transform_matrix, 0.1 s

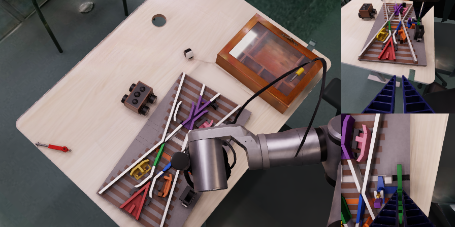R 291 -240 44, 11 -22 -97, -88 -47 0, 10. L 204 55 103, 45 -68 -57, -83 -55 0, 14. Camera 169 -56 1024, 29 -16 -94, -48 -88 0
right matrix: 0.457 -0.882 0.114 0.291 -0.856 -0.471 -0.216 -0.240 0.244 0.001 -0.970 0.044; gripper: 0.010
left matrix: 0.318 -0.833 0.452 0.204 -0.477 -0.553 -0.683 0.055 0.819 0.002 -0.574 0.103; gripper: 0.014

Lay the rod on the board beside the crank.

right matrix: 0.453 -0.884 0.113 0.288 -0.857 -0.467 -0.217 -0.235 0.245 0.002 -0.970 0.043; gripper: 0.004
left matrix: 0.319 -0.832 0.453 0.204 -0.477 -0.554 -0.682 0.055 0.819 0.002 -0.574 0.104
